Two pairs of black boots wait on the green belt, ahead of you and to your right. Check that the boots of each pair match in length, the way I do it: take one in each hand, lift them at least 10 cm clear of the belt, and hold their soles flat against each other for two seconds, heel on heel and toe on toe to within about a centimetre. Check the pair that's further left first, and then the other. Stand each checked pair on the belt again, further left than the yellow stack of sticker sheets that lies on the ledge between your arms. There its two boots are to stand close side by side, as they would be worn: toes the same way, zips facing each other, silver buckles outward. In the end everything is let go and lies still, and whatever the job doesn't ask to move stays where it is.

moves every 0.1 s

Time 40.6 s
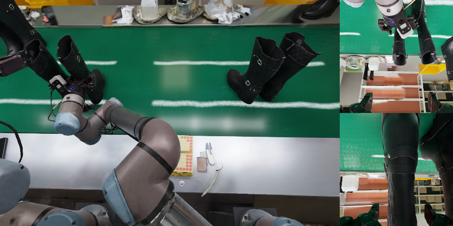C561 R393652383481521596402498480074 L397577334498542591400500498087

R511460446500500500514
R522453442499500500514
R531448443499501500513
R547446454
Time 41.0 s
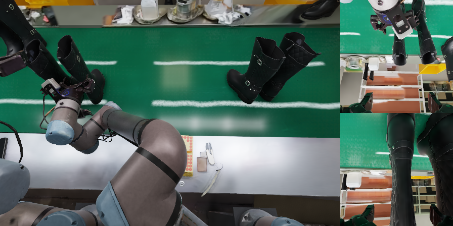C561 R398641370481521596402499481088 L397577334498542591400500498087

R560445464498502500500
R570445473497502500500
R557458482497502500500
R560459486497502500500
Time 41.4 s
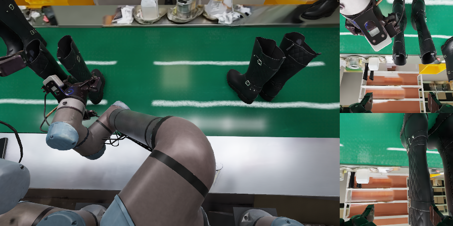C561 R412629363482523596402498482088 L397577334498542591400500498087

R563458487497502499500
R570454487497503499500
R576451486496503499500
R560462489497502500500
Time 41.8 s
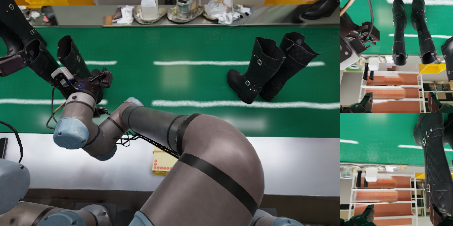C561 R428619361484526595401499484088 L397577334498542591400500498087

R561461489497502500500
R563460488497502500500
R570455487497503499500
R576451486496503499500
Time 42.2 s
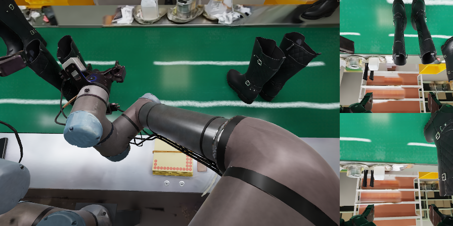C561 R443609358486528595401498486088 L397577334498542591400500498087

R560462489497502499500
R562461488497502500500
R563460488497502500500
R570456487497502500500
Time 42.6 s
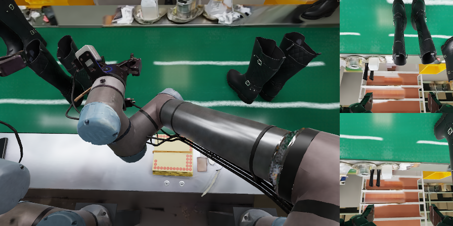C561 R458599356488530595401498488088 L397577334498542591400500498087

R576452485496503499500
R560463488497502499500
R561462488497502499500
R563461487497502499500
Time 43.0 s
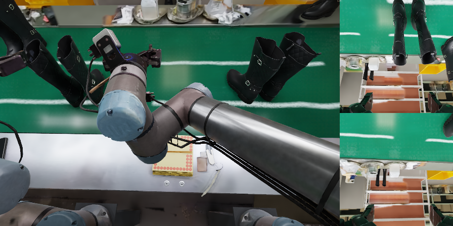C561 R472589353490533594401499490088 L397577334498542591400500498087

R570456486497502499500
R575452485496503499500
R559463488497502500500
R561462487497502500500
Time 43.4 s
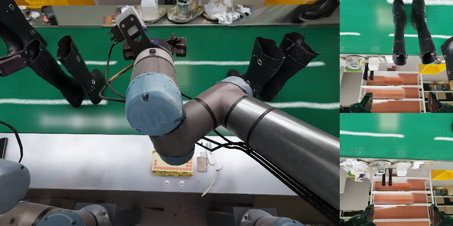C561 R489579351492535593400499492088 L397577334498542591400500498087

R563461487497502500500
R570457486497503499500
R575453485496503499500
R559464488497502499500
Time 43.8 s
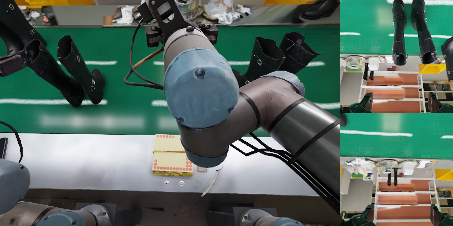C561 R506567348494538593400499494088 L397577334498542591400500498087

R560463487497502499500
R562460487497502500500
R569455486497502500500
R571454485497502500500
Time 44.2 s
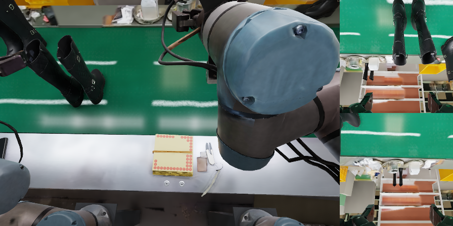C561 R521558346496540592400500496088 L397577334498542591400500498087

R571454485497503500500
R555464487497502499500
R539474490
R524485493
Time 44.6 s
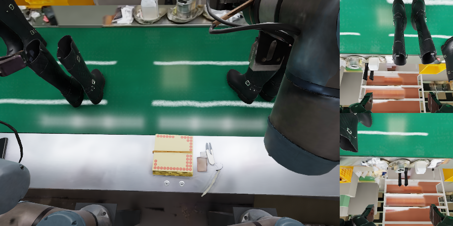C561 R535549343498542591400500497088 L397577334498542591400500498087

R513492495
R507496497
R503498498
R501499499
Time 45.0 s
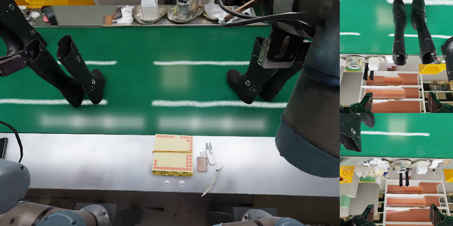C561 R538547342498542591400500498088 L397577334498542591400500498087

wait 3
L501501501499500499500
L505505506497499498500
L511511512495499496500
L519518520492498494500
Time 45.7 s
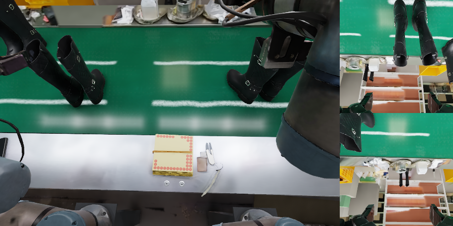C561 R538547342498543590400500498088 L397578335498543590400501498087

L529525528489497493500
L539532535487496492500
L550539540484494492500
L561545542483493492500
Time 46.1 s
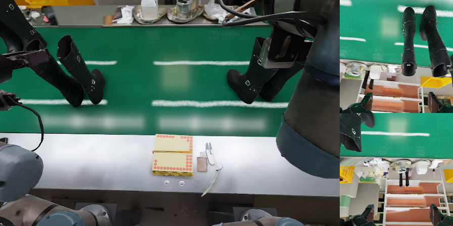C561 R538547342498543590400500498088 L406585343499553585400508494087

L572549542482492493500
L583552540482491495500
L593553537483490498500
L603553531486489501500
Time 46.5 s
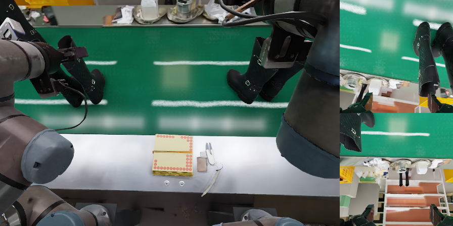C561 R538547342498543590400500498088 L425598353496565576402511485087

L612552525489489503500
L619549517493489506500
L593536510496492505500
L597533503499493507500
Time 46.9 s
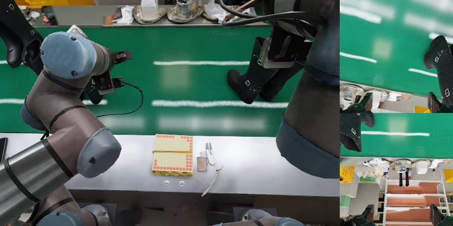C561 R538547342498542591400500498088 L451609359487571569403507476087

L603531496502495508500
L615531488506496508500
L626530480510497509500
L599522481509499506500
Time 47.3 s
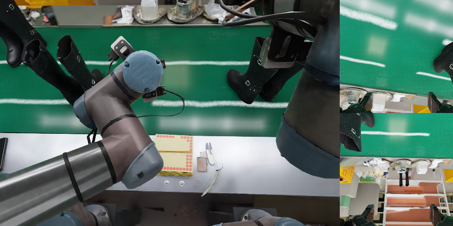C561 R538547342498543590400500498088 L477617358480568571404501472087

L602519474512500506500
L603517468514502505500
L610517460516504504500
L614516452518506503500
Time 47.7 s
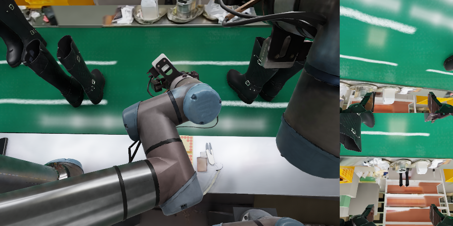C561 R538547342498543590400500498088 L498621352477560577404499472087

L611514447519508501500
L604513444518509500500
L593511445517510499500
L579509449515510498500
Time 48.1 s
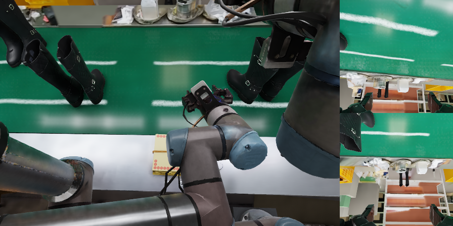C561 R538547342498543590400500498088 L527625339483546587402502479087

L563507457512508498500
L546505468509506499500
L529504479505504499500
L517502488503503500500
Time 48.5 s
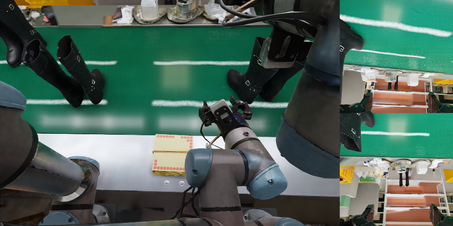C561 R538547342498543590400500498088 L540626331488539591401505485087

L509501493
L504501497
L502500498
hold
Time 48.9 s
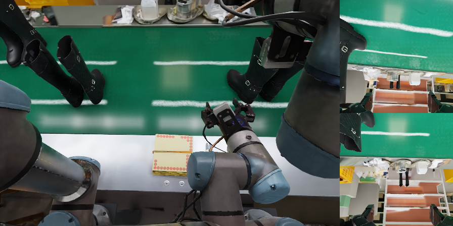C561 R538547342498543590400500498088 L541626330489538592401505487087

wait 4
L505500502
L519500506
L541500513500499499500
L566501522
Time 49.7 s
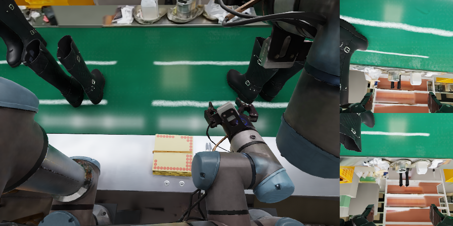C561 R538547342498543590400500498088 L546626331489538592401504487087

L588506531500498498500
L605513541501497498500
L614522550501497498500
L589520542
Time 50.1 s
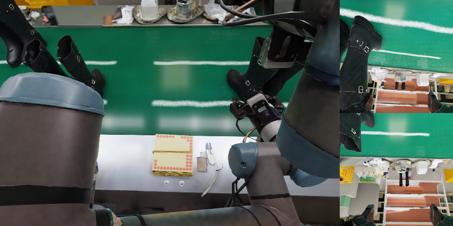C561 R538547342498543590400500498088 L569629339488538592401506485087

L587529547
L582536551501498499500
L581543555
L574547556501498499500
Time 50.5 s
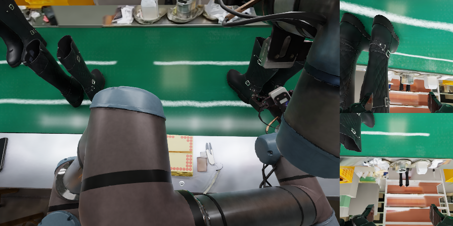C561 R538547342498543590400500498088 L589637351487537592402506484087

L561545551
L544537540501498499500
L528525527
L515515516
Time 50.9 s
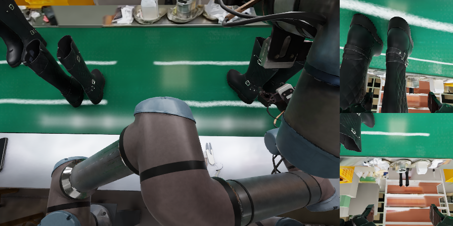C561 R538547342498543590400500498088 L601646361486536592402507482087

L508507509
L503503505
L502501503
L501500502
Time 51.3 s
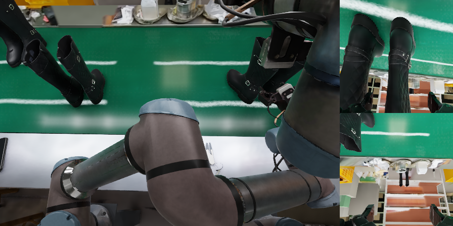C561 R538547342498543590400500498088 L603647363486536592402507482087

hold
hold
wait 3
L499500502501500501500
L499501504502500501500
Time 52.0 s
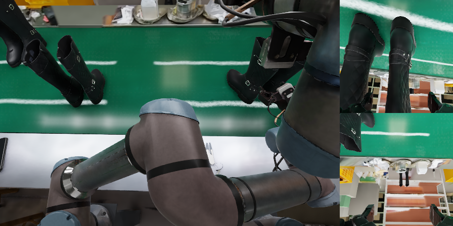C561 R538547342498543590400500498088 L603647363486536592402507482087

L498502510504500501500
L498503515506500501500
L498504519508500501500
L497504522509500501500
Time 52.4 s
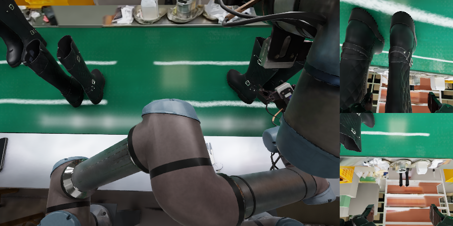C561 R538547342498543590400500498088 L602648367485532594402507482087

L497504523510500501500
L497504524510500501500
L497504524510500502500
L497504519508500501500
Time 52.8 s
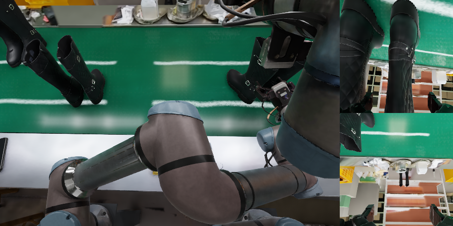C561 R538547342498543590400500498088 L602649372485524596402508483087

L497504519505500501487
L497504519503500501487
L497504521502500500487
L497505522
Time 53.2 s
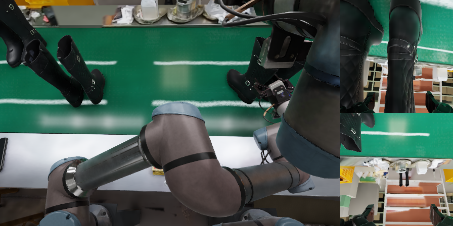C561 R538547342498543590400500498088 L601650377485520597402508483078

L497505523501500500493
L497505524
L496505524
L497505524
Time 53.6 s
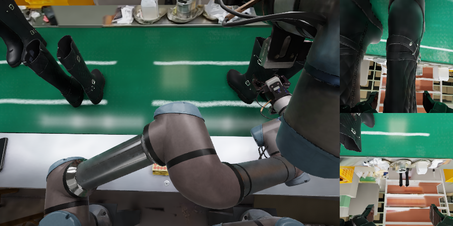C561 R538547342498543590400500498088 L600651383485520597402508483074

L497504519500500500460
L498504515500500500460
L499503510500500500460
L499502506
